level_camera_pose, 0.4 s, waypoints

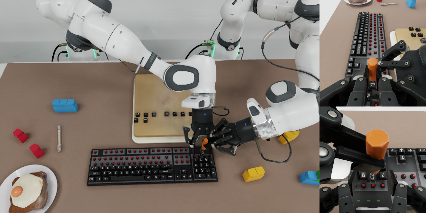R 169 808 382, 2 68 -73, -100 -1 -4, 56. L 176 736 380, -81 58 -4, -5 1 100, 14. Camera 876, 2 81 59, 100 -2 0
R542702346502568427400499496056 L544684345419558496495501600014

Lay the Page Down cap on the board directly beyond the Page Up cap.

R542702345502568426400500496056 L544684345419559496496500600000
